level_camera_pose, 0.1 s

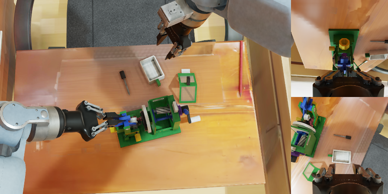R 45 973 442, -28 96 -4, -48 -10 87, 43. L -58 982 260, 77 61 20, -25 0 97, 8. Camera 1099, 0 95 31, 100 0 0
R511743360472596496452490587043 L485745315577561520475500597008

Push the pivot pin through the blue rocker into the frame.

L485746315577561520475500597000
